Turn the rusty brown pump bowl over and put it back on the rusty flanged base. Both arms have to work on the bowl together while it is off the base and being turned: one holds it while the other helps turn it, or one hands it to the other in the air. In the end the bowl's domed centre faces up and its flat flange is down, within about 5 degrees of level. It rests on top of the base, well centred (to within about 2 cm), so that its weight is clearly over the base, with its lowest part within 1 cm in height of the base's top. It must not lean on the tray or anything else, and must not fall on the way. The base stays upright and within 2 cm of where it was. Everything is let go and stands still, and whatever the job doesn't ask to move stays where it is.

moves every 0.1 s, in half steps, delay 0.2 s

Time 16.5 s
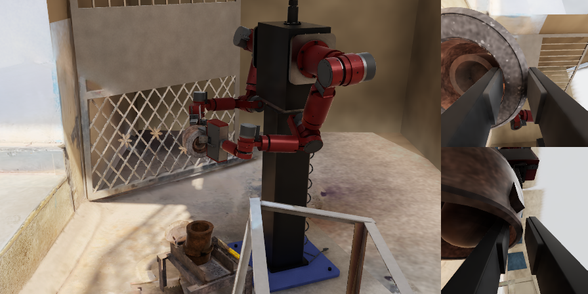C520 R469643719496489401495401512017e529645823 L477643701443498582503400500025e581640664

R501498496
R501500498500500500492
R500500500500500500492
hold
hold
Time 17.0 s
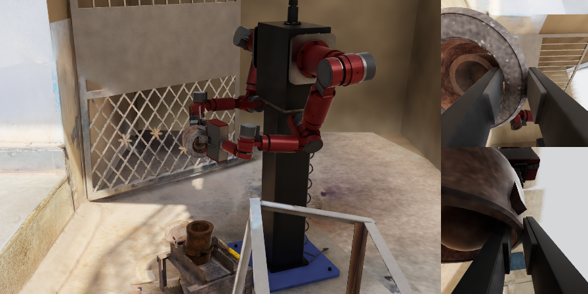C520 R469643718496489401495401512011e529645822 L477643701443498582503400499025e581640664

hold
R500498500500500500489
R500500500500500500489
R500500500500500500490
hold
hold
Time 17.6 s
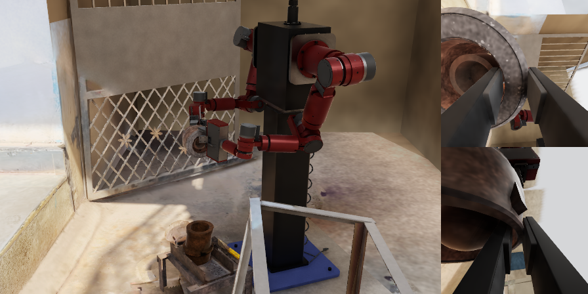C520 R469643718496489401495401511011e529645822 L477643701443498582503400499025e581640664

hold
hold
hold
hold
L500500500500500500514
L500500500500500500508
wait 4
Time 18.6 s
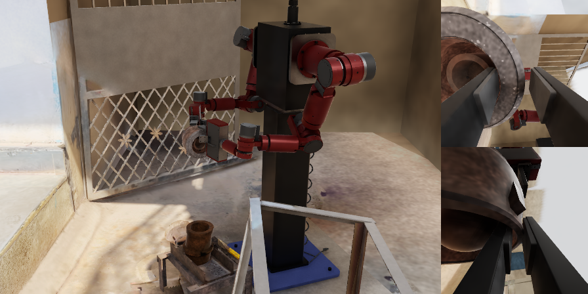C520 R469643718496489401496401511011e529645822 L477643701443497582503400499034e582640664

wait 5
L515500465503500499500e510508483
L557494389503498499500e538522448
L590484343e557528423
L578484381496500501500e546518436
L533496450e519506471
L504500489
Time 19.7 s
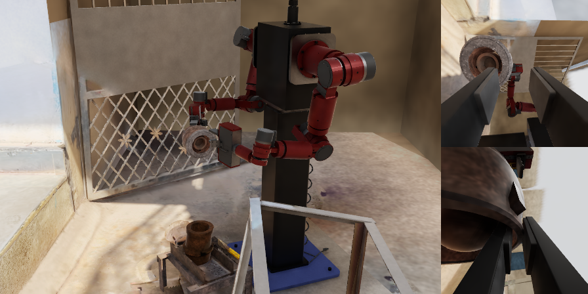C520 R469643718496489401495401511011e529645822 L490639679442496582503400498034e589644655

L500500500
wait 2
R512502490504496506490e495498496
R545510463513482524490e481494487
R582524436521462543490e461488473
R607544428528448563490e445482463
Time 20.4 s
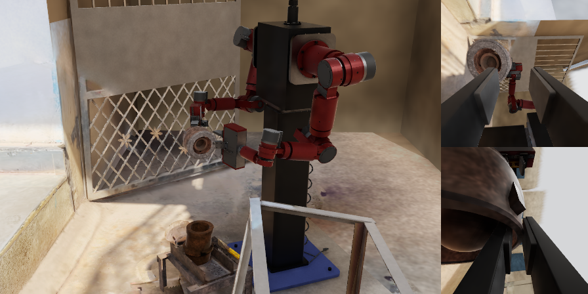C520 R471644716500492400500400508011e528644821 L492639675442497582504400499034e591645651

R613564440536440579490e439474457
R598586465539434588490e436466454
R563598495541432593490e437460450
R520598522542434591490e441456451
R481584536540438584490e448456454
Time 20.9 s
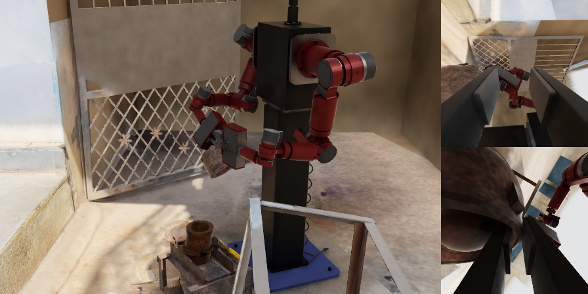C520 R498663703542541419566425496010e513638811 L492639675442497582504400499034e591645651

R453562543537450575490e458460462
R447536536529464557491e471468473
R463516521516478531491e483480483
R485504505504492512491e494492494
hold
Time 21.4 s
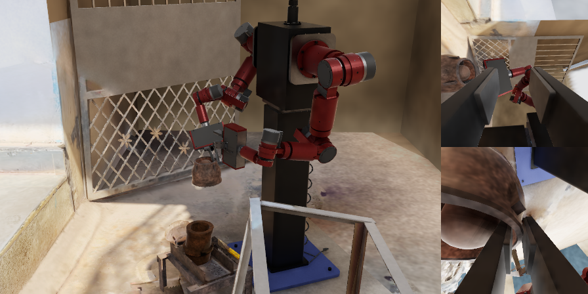C520 R491680713527587460596479519010e502628801 L492639675442497582504400499034e591645651

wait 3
L499500502e498500499
L496504505502502494500e494498500
L490510511505504487500e487498500
L485514518505504480500e481496500
L481518523506506477500e476496502
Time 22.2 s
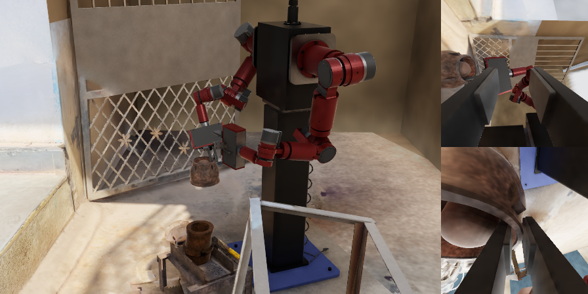C520 R490681713525589461596482521010e502627801 L492640676443498582500400498034e590644651

L479520529508508473500e470494502
L476522532506508466500e466492501
L475524536505508463500e461490501
L475526540505508462500e459488502
L476528543505508457500e456486504
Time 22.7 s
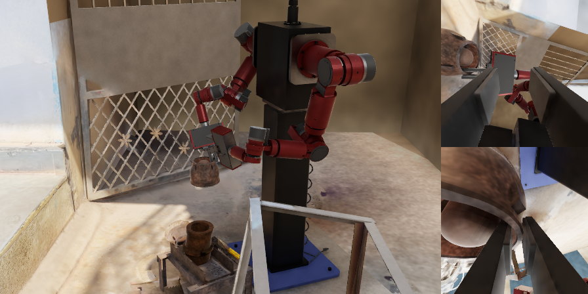C520 R490681713525589461596482521010e502627801 L486647683450509586471405493033e582643652

L476528543501508456500e454482503
L476526543497506454500e454480503
L479526541495504454500e454480505
L480528538493502455500e456478505
L482526534490500456500e456476505
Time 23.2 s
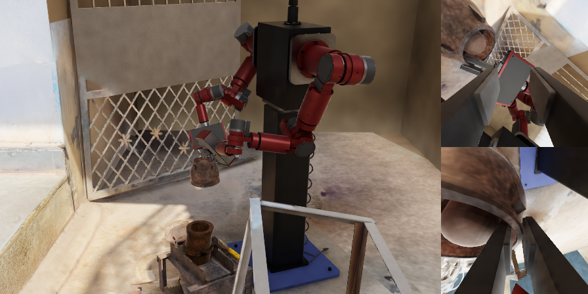C520 R490681713525589461596482521010e502627801 L481656694463528589432427494033e571638652

L483524530488496457500e457474506
L482522526483494458500e457472506
L484520520482494462500e458470504
L485518512480492465500e462472506
L485516507479488469500e466472507
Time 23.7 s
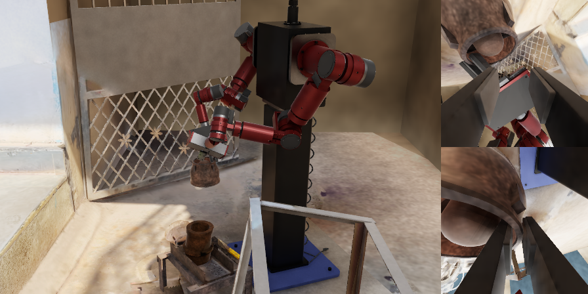C520 R490681713525589461596482521010e502627801 L476664702477551583407463497033e559631654

L484512503480488474500e470474506
L487510500481488476500e471474504
L486506497481486481500e475476506
L487506495483488483500e479478505
L487504493485490488500e482480504
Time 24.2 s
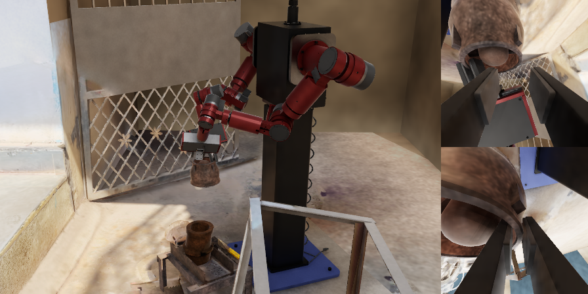C520 R490681713525589461596482521010e502627801 L473669703485571569401490490033e550624655

L490500492488490492500e488486504
L493500495492492493500e490490503
L494500498494498498500e493492502
Le497498501
hold
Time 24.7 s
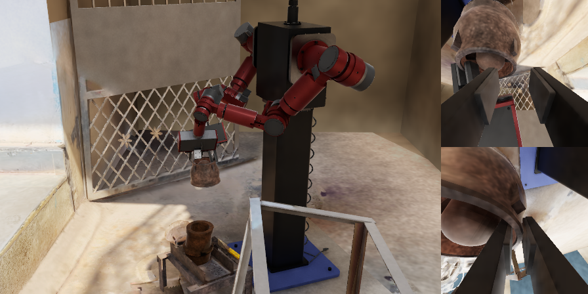C520 R490681713525589461596482521010e502627801 L471670701488580559402498481033e546620656

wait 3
L499508508491498497493
L497516516482496491493
L497512520484496492500
L496510518486496493495e480478495
L498512516487496493495e476474489
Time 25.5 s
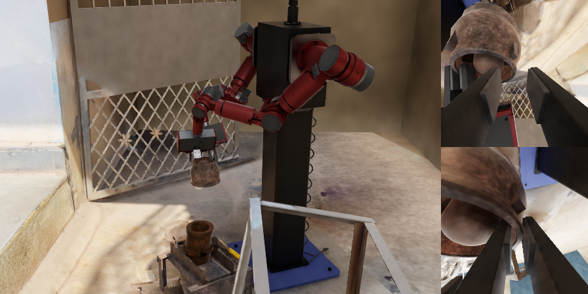C520 R490681713525589461596482521010e502627801 L470672703490586551402500479028e544616658

L495514507485498495500
L497512509489498496500
L497508509
L499510508
L501510504e491492484
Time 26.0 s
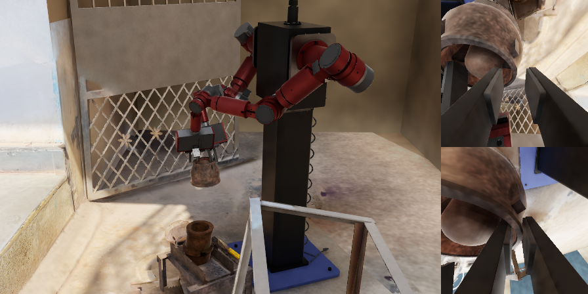C520 R490681713525589461596482521010e502627801 L469675707493591541403503476024e539610659

L501510504e490492481
L499512496
L499508502
L499506502
L499506502
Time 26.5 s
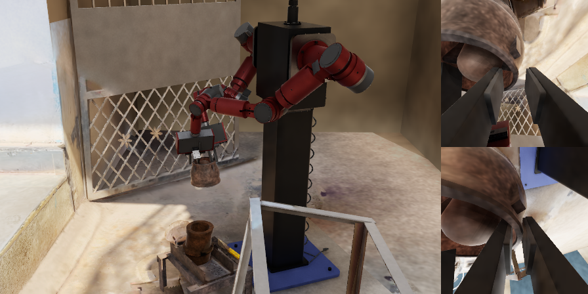C520 R490681713525589461596482521010e502627801 L469678708493591541403503476024e538609657

L499506504e491488490
L501506504e490488488
L499508496
L499504497
L500502500498500499494
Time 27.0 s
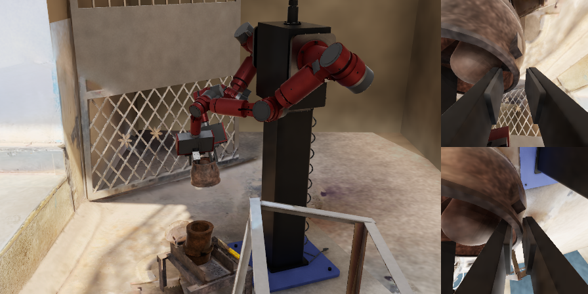C520 R490681713525589461596482521010e502627801 L469680709493591541403503476024e537608656

L499504502500500500494
L499504504
L499504502e492488493
L499504502e491488490
L499506496
